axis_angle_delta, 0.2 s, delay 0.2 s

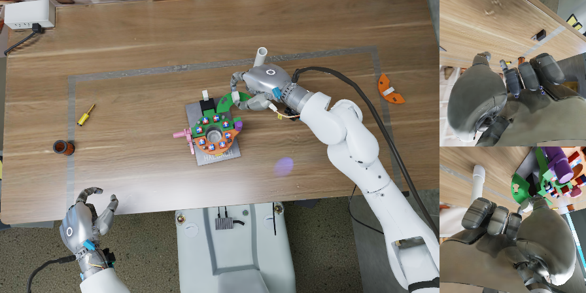R 594 -44 159, 0 42 -91, -99 -10 -4, 24, tips -54 -144 235, -53 -176 234, -27 -142 136, -6 -143 132, 16 -145 128. L 372 342 106, 48 -23 -85, 49 87 4, 27, tips -48 151 226, -47 186 226, -21 153 128, -1 156 123, 20 157 118. Camera 347 29 888, 16 -2 -99, -11 -99 0

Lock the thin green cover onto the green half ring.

right position: -1.4 4.8 0.7; rotation: -0.37 -0.08 0.92 8.8; gripper: 1.0; thumb: 0.0 0.0 0.0
left position: -1.7 4.4 -1.9; rotation: -0.03 0.11 0.99 9.0; gripper: 3.0; index: 0.0 0.0 0.0; ring: 0.0 0.0 0.0
